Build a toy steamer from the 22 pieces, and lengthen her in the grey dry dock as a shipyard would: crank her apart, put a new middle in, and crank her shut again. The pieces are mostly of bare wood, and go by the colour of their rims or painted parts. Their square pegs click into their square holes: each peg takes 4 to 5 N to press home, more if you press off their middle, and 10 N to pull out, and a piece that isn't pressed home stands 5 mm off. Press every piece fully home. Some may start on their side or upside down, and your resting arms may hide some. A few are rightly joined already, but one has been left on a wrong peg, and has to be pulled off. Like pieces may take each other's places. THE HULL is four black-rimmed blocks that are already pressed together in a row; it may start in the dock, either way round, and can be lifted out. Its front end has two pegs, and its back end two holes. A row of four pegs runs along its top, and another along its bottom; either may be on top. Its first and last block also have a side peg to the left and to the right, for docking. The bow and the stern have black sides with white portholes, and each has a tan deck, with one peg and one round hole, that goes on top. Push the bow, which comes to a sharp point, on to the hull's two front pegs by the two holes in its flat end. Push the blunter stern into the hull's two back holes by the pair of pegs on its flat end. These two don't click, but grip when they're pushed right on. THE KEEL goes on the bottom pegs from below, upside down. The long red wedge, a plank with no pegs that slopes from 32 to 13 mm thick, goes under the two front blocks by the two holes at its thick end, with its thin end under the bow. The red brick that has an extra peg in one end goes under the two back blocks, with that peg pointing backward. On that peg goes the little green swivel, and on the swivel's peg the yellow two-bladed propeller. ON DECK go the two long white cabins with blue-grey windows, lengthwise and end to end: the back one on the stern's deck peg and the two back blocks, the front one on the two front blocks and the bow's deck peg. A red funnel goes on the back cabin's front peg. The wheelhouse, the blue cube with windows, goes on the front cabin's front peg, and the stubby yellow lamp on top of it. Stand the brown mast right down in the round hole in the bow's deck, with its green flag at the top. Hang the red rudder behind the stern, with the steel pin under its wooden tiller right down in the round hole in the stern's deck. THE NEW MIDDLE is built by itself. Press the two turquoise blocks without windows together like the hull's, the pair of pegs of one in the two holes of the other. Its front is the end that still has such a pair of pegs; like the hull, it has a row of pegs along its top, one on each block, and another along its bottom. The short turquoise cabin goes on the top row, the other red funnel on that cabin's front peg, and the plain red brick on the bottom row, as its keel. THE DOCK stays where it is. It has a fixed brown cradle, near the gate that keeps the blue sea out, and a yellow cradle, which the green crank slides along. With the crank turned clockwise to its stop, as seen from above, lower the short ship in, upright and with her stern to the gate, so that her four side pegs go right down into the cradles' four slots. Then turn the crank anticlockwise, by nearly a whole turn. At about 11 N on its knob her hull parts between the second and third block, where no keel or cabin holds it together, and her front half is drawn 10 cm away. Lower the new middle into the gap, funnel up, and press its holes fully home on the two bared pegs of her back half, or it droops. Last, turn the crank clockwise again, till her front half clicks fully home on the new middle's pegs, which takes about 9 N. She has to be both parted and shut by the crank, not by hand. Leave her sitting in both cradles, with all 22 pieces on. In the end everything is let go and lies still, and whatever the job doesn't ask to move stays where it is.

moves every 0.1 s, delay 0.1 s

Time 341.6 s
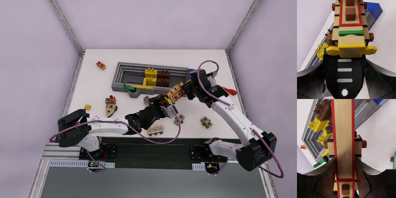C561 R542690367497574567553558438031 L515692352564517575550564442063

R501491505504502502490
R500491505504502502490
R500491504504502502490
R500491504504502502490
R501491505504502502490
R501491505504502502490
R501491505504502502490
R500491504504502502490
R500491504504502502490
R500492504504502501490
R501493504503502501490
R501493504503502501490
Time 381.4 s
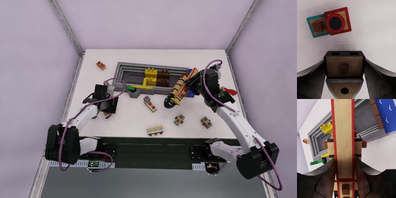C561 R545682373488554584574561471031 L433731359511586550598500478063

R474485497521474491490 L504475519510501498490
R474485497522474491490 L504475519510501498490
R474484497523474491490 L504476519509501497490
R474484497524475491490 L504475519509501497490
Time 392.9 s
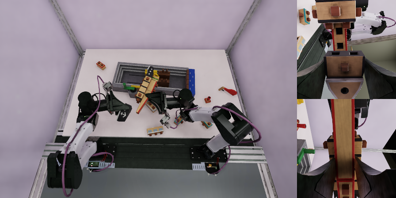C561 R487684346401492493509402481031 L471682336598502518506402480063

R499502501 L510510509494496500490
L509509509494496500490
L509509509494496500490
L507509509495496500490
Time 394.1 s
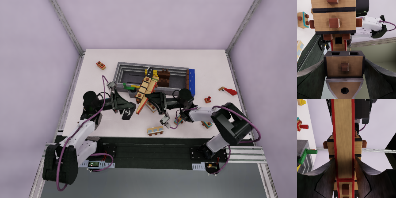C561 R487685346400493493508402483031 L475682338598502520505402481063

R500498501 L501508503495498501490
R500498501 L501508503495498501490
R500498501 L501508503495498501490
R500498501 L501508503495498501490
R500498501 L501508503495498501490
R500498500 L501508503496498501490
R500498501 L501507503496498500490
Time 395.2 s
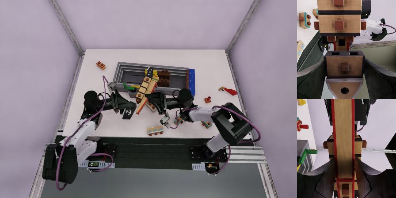C561 R487685346400493493508402483031 L475683339598503522506401485063

R500498501 L500504499
R500498501 L500504499
R500498500 L500504499
R500498500 L500504499
R500498501 L500504499
R500498500 L500503499
R500498501 L500502499
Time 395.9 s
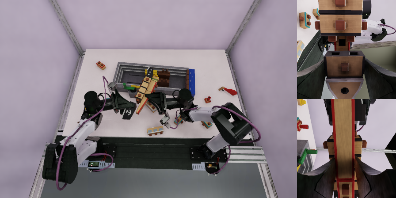C561 R487685346400493493508402483031 L475684339597503522506401486063

hold
R500498500
R500498500
R496499498
R491499496
R487499495
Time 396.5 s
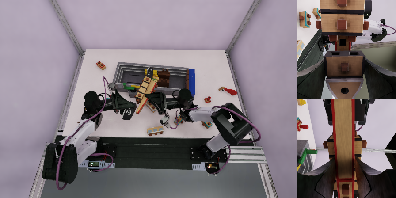C561 R486685345400493493508402483031 L475684339597503522506401486063

R485498495
R490498500
R494495503
R497494505502502501490
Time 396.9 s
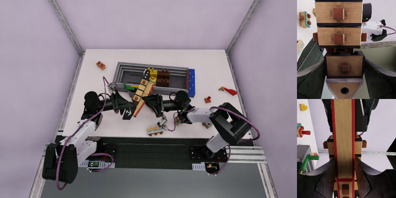C561 R483687343401494492507402484031 L475684339598503522506401486063

R498493505503501501490
R498493504503501501490
R498493503503500501490
R498494503
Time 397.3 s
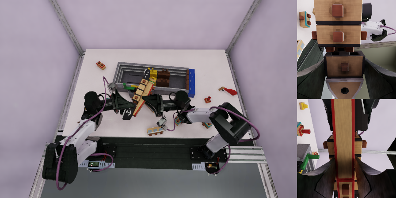C561 R483687344400494492507401484031 L475684339598503522506401486063

R498493503503500501490
R498493503503500501490
R498493502503500501490
R498494502503500501490
R498494502503500501490
R498493502503500502490
R498493502503500502490
R498493502503500502490
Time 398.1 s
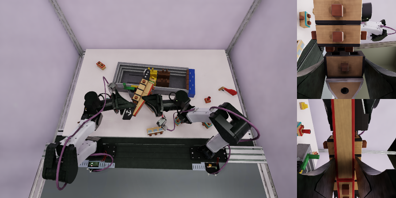C561 R483687344400495493506401485031 L475684339597503522506401486063

R499492502503500502490
R499491502503500502490
R499491502503500502490
R499492501503500502490
R499492501503500502490
R499492501503500502490
R499492501503500502490
R499492501503500502490
R499492501503500502490
R499492501503500502490
R499493501503500502490
R499493501503501502490
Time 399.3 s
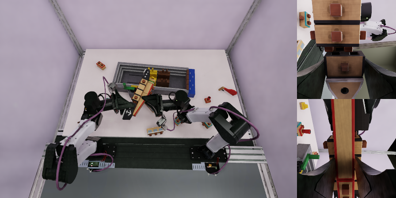C561 R483687344400495492507402484031 L475684339597503522506401486063

R500494502
R500494502
R500494502
R500494502
R500494502
R499494502
R500494502
R500494502
R500494502
R500495502
R500495502
R500494502
R500494502
R500495502
R500495502
R500495502
R500495502
R500495502
R500495501
R500495502
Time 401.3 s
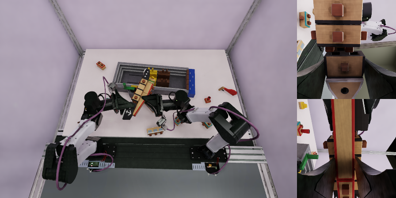C561 R483687344400494492507402483031 L475684339597503522506401486063

R500495501
R500495502
R500495501
R500495501
R500495501
R500495501
R500496501
R500496502
R500496502
R500496502
R500496502
R500496502
R500496502
R500497501
R500497501
R500497501
R500497501
R500497501
R500497501
R500497501
R500497501
R500497501
R500497501
R500497501
R500497501
R500498501
R500498501
hold
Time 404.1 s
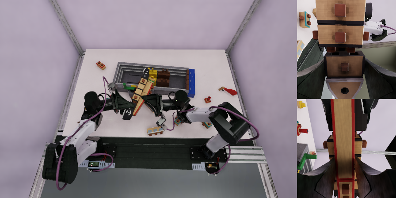C561 R483686344400494493508402482031 L475684339597503522506401486063

hold
hold
hold
hold
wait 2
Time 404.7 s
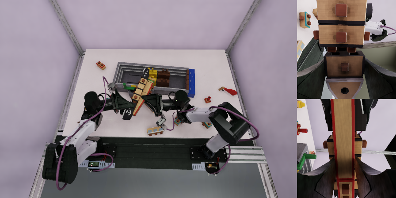C561 R482685344401493493508402482031 L475684339597503522506401486063

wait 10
R502499500499500500490
R504498499498500500490
R503498499
R503499498
R503499498
R503499498
R503499498
R502499498
R503499498
R503499498
R503499498
R502499497
R502499497
R502499497
R503499498
R503499499
R503500498
R502501498
R501503497
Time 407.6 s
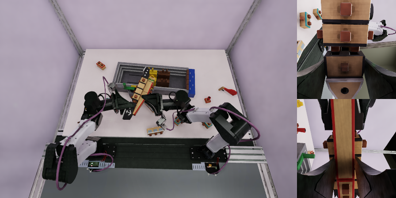C561 R483684344401492493509402482031 L475684339597503522506401486063

R501503497
R501503497
R502503497
R502503498
R502503497
R501503497
R501503497
R501503497
R501503497
R501503497
R501503497
R502503497
R502503498
R501504497
R501506497
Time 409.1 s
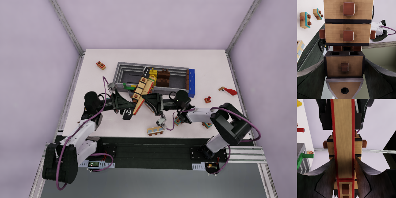C561 R483683344401492494509402481031 L475684339597503522506401486063

R501506497
R501507497
R501507497
R500507497
R500507497
R501507497
R501507498
R501507498
R500507497
R500507497
R501507497
R501507498
R501507498
R500507497
R500507497
R501507497
R501507498
R501507498
R500507497
R501506497
R501506497
R500507497
R500507497
R500507497
R501507498
R501507498
R500507498
R500507497
R500507497
R500507498
R501507498
R500507498
R500507497
R500507497
R500507498
R500507498
R501507498
R500507497
R500507497
R500507497
R501507498
R501507498
R500507497
R500507497
R500507498
R500507498
R500507497
R500507497
R500507498
R501507498
R500507498
R500507497
R500507497
R500507498
R500507498
R500507497
R500507497
R500507498
R500507498
R500507497
R500507497
R500507498
R501507498
R500507497
R500507497
R501507499498500498490
R501507500497500498490
R501507500497500498490
R501507500497500498490
R501507500497500498490
R501507499497500498490
R501507500
R501507499
R501507499
R501507500
R501507500
R501507499
R501507499
R501507500
R501507500
R501507499
R501507500
R501508500
R501508499
R501507499
R501508499
R501508500
R501508500
R500508500
R501508500
R501508499
R501508499
R501508500
R500508499
R500508499
R501508499
R501508500
R501508500
R501508499
R501508499
R501508499
R501508499
R501508499
R500508499
R500508499
R500508499
R501508500
R501508500
R500508499
R500508499
R500507499
R501508500
R501508500
R501507499
R500508499
R500508499
R500508499
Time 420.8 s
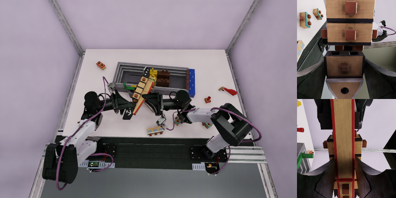C561 R483683344401492494509402483031 L475684339597503522506401486063

R501507500
R501507500
R500507499
R500507499
R500507499
R500507500
R500507499
R501507500
R500507499
R500507500
R500507499
R501507500
R500507499
R500507499
R500507499
R501507500
R501507500
R500507499
R500507499
R500507499
R501507500
R501507500
R500507499
R500507499
R500507499
R501507500
R501507500
R500507499
R500507499
R500506499
R501506500
R501506500
R501506499
R500506499
R500506499
R500506499
R501506499
R500506499
R500506499
R500506499
R501506499
R500506499
R500506499
R500506499
R501506499
R501505499
R500505499
R500505499
R500505499
R501505499
R501505499
R501505499
R500505499
R500505499
R500505499
R500504499
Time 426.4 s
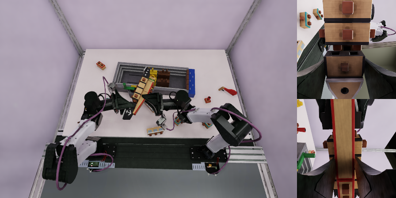C561 R483684344400492495509402484031 L475684339597503522506401486063

R500504499
R500503499
R500503499
R500503499
R500503499
R500503499
R500503498
R500502498
R500502498
R500501498
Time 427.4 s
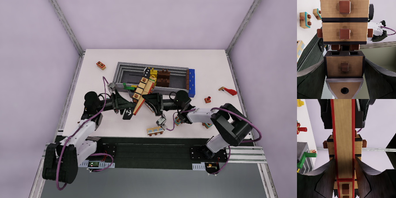C561 R483684345400493495508402484031 L475684339597503522506401486063

hold
R500500498
R500500498
R500500498
R500500498
hold
R500500498
hold
R500501497
R501502497
R501502497
R500501497
R500499498
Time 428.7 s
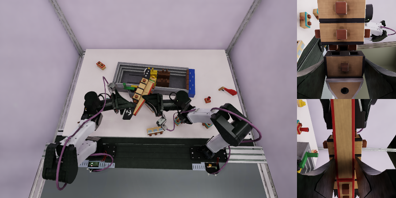C561 R483685344400493495507401485031 L475684339597503522506401486063

R500498498
R500498498
R500498498
R500498498
R500498498
R500498498
R500498499
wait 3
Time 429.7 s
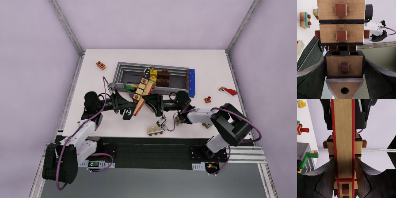C561 R483685344400493495507401485031 L475684339597503522506401486063

hold
hold
hold
hold
hold
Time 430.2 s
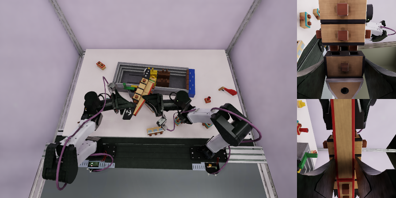C561 R484685344400493495508402484031 L475684339597503522506401486063

hold
hold
hold
hold
R499501500
R499501501
R499501501
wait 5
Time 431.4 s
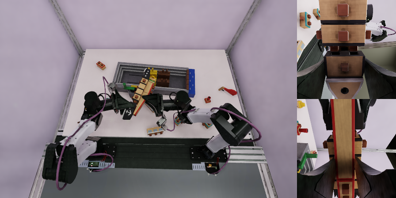C561 R483685344400493494508402485031 L475684339597503522506401486063

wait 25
R497501496
R494500492500498500490
R494500491
R494501491
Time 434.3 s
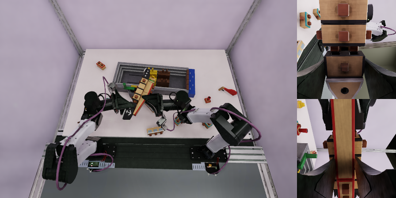C561 R483685343400493493508402484031 L475684339597503522506401486063

R495501493500498500490
R496501493
R497501494
R497500494
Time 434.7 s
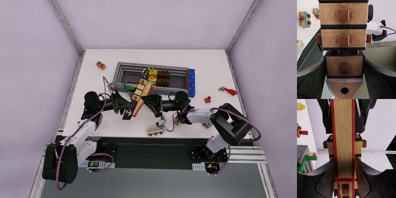C561 R482685342401493493508402485031 L475684339598503522506401486063

R496500493
R496501492
R496500492
R497501493
R497501493
R497501493
R497501493
R497501493
R497501493
R497501493
R497501493
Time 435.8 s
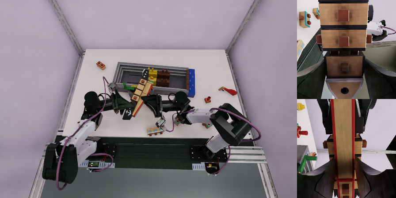C561 R482685342400493493508402485031 L475684339598503522506401486063

R497501493
R497501493
R497501493
R498501493
R498501493
R498501493
R494504476500489499490 L499498510501494500490
R491507460500480498490 L498496521502488500490
R490510444499473497490 L497494530503483500490
R489513427499465496490 L495492538504479499490
R489513425499463496490 L494491541505477499490
R489514423499462496490 L494490544505475499490
R489513424499463496490 L494490543505476499490
R489514424499463496490 L494490543505476499490
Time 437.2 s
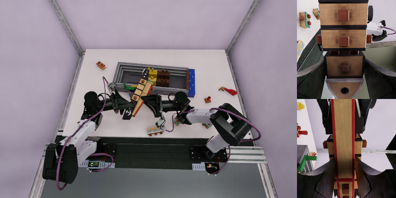C561 R482685343401492494509402484031 L475684339597503522506401486063

R490514424499463496490 L494490543504476499490
R490514424499463495490 L494490542505476499490
R492510446499474497490 L497493528503484500490
R494507469500485498490 L499497515502491500490
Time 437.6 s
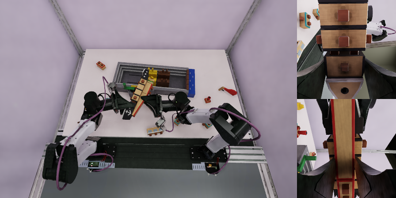C561 R482685343401492494509402484031 L475684339597503522506401485063

R497504484500494500490 L500499505500497500490
R500500499501504501490 L501502496499502500490
R499501496500502501490 L500501497
R498502492500500500490 L500501499499500500490
R498502492
R499502492
R499502492
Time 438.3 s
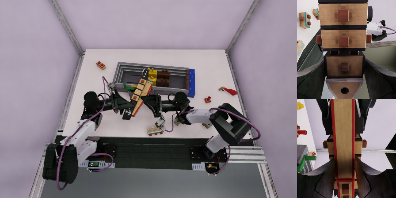C561 R482685343400492494509402484031 L475684339597503522506401485063

R499502492
R499502492
R499502492
R499502492
R499502492
R499502492
R499502492
R499502492
R499502492
R499502492
R501500500
R504499509500500500490
R504499509
R504499509
R503499506
R503499503501502500490
R503499503
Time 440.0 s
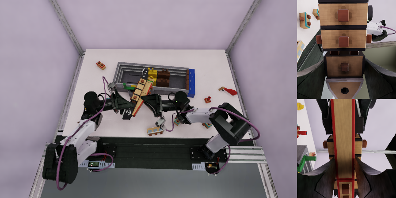C561 R482685343401492493509402484031 L475684340597503523506401486063

R503499504
R504499505
R504499505
R504499505
R504499505
R504499505
R504499505
R503499504
R503499503
R503499503
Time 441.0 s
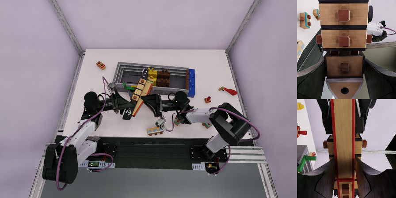C561 R482685343401492493509402484031 L475684340597503523506401486063

R503499503
R503499503
R503499503
R503499503
R502499502
R502499502
hold
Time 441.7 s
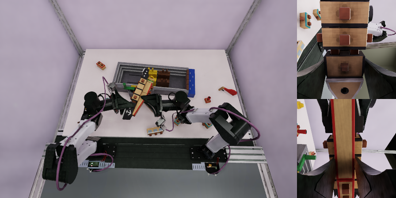C561 R482684344400492494509402483031 L475684340597503523506401487063

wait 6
R499501498
R498500497500499500490
R498500496
R497500495
R497501494
R496501493
R497501495
R497501495
R496501494500498500490
R496501493
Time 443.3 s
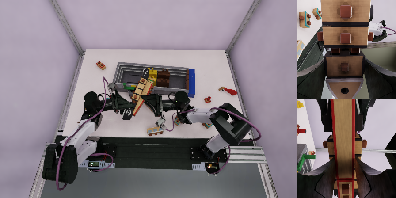C561 R482684343400492494509402483031 L475684339597503522506401487063

R496501493
R496501493
R496501493
R496501493
R496501494
R496501494
R497501495
R497500495 L501500502
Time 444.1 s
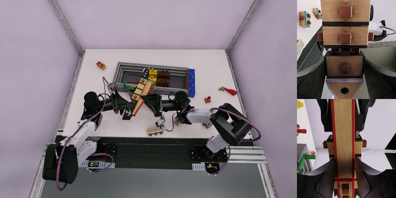C561 R482684343400492495508402483031 L475684339597503522506401487063

R497501495 L501500502
R497500495 L501500502
R497501495 L501500502
R497500495 L501500502
R497500495
R497500495
R497500495
R497500495
R498502497
R499503498
R499503498
R499503497
R499503497
R498503496
R498502496
R498502495
R498502495499498500490
R497502494
R497502493
R496502492
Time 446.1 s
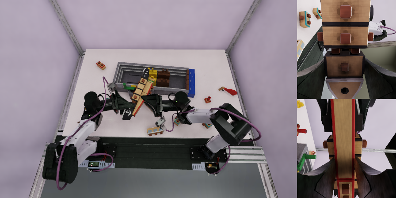C561 R482685343400492495508402483031 L475684339598503522506401486063

R496502491
R496503491499497500490
R496502491499497500490
R496502491500496500490
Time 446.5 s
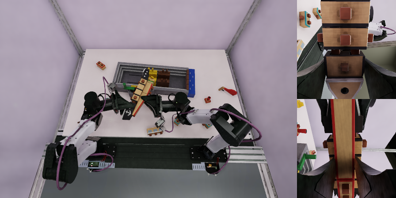C561 R482685343400492496508402483031 L475684339598503522506401486063

R496502492500496500490
R496502492499496500490
R496502492500496500490
R496502492500496500490
R496502492500496500490
R496502492499496500490
R496502492500496500490
R496502492500496500490
R496502492500496500490
R496502492500496500490
R496502492500496500490
R496502492500496500490
R496502492499496500490
R496502492500496500490
R496502492500496500490
R496502491500496500490
R496502492500496500490
R494510477497488497490 L500495510502495500490
R491518463495479495490 L499492519504489499490
R489524447494471492490 L497488528506485499490
R488530432493464490490 L496483536507480498490
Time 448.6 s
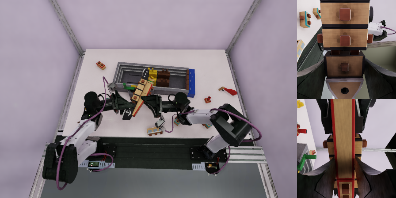C561 R482685343400492496508402484031 L475684339598503522506401486063

R488531427494463489490 L495482538508479498490
R489532422495463489490 L495481541508477497490
R488534423491464489490 L495481541508477497490
R488536425487466490490 L494481541507477497490
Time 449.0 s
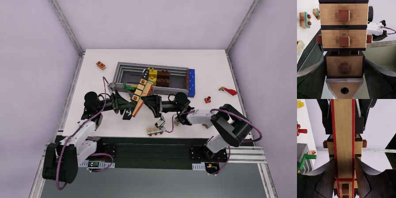C561 R482685342400493496508402482031 L476684339598502522506401484063

R488537426485461490490 L494481541507477497490
R489536430484458490490 L493482540506478497490
R491531435489457490490 L492481540507478498490
R492527435494457489490 L492480539508478498490
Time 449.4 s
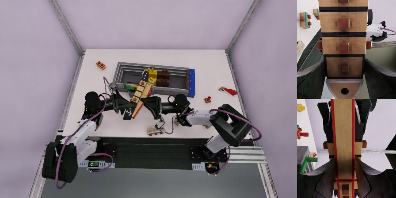C561 R481686341401492494509402485031 L476685340597503523506401487063

R491526431495462489490 L492478538510478497490
R490528429494467489490 L493478537510479497490
R491529429492466490490 L492478536509480497490
R491530430490464490490 L492479536509479497490
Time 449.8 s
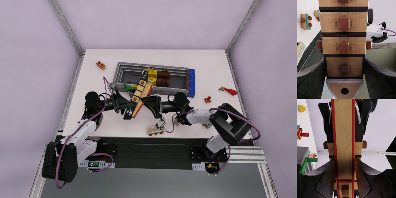C561 R482686341401493492508402484031 L476685340597503523506401486063

R492521455492475493490 L494486524505486499490
R494511478496487497490 L497493511503494499490
R497503492498496500490 L497497502501499500490
R500495505500505503490 L497501492499504500490
R499497502500503502490 L497500495
R498498498500501501490 L497499496499502500490
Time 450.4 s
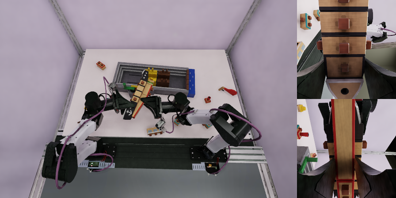C561 R481686341400493493508402483031 L476685340597503523506401486063

R498498499 L498499498
R499498499 L498499498
R499499499 L498499498
R499499499 L498500498
R499499499 L498499498
R499499499 L498499498
R499499499 L498499498
R499499499 L498499498
R499499499 L498499498
R499499499 L498499498
R499499499 L498499498
R499499499 L498499498
R499499499 L498500498
R499499499 L499500499
R499499499 L500500499500500500490
R499499499 L500500500
R499499499
R499499499 L499500498
R499499499 L497500497
R499498499 L491501492500501500514
